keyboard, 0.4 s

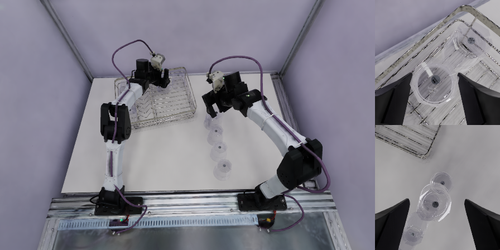R 107 729 529, -42 70 58, 80 -2 60, 90. L -153 836 794, 48 46 75, 85 -2 -53, 71. Camera 947, -2 86 51, 100 2 0

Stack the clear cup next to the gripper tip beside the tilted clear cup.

R> d40 r16 s11 i4 e1 j2 L> d5 r54 s10 i1 x40
